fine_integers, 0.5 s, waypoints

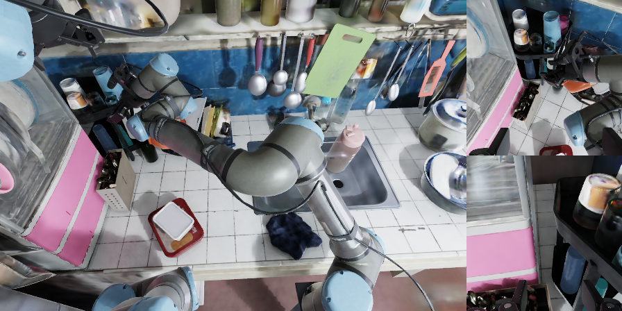R 589 401 348, 5 79 -61, 100 -7 -2, 55. L 348 284 692, 52 25 -82, 43 -90 0, 88. Camera -105 -18 934, 63 -1 -77, -4 -100 -2
58936,40074,34770,-17501,-16110,-8391,5539,34835,28410,69204,-28049,-6274,-8836,8759

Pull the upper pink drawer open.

59580,44607,30753,-16416,-16411,-8526,5526,34841,28418,69200,-28037,-6289,-8843,8760
